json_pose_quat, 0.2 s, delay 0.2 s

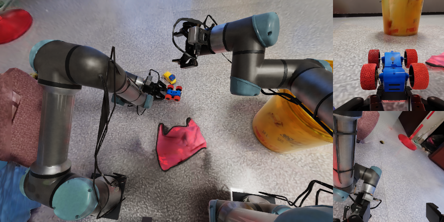R 535 52 440, 36 75 -55, 83 1 56, 87. L 563 95 48, -7 -89 -45, -100 8 0, 38. Camera 73 -2 876, 42 11 -90, 12 -99 -6
{"right": {"position": [0.535, 0.052, 0.440], "rotation": [0.094, -0.527, -0.705, -0.465], "gripper": 0.087}, "left": {"position": [0.563, 0.095, 0.048], "rotation": [0.385, 0.576, -0.627, 0.356], "gripper": 0.038}}

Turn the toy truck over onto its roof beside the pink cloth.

{"right": {"rotation": [0.094, -0.527, -0.704, -0.466]}, "left": {"position": [0.563, 0.095, 0.042], "rotation": [0.385, 0.576, -0.627, 0.355], "gripper": 0.000}}
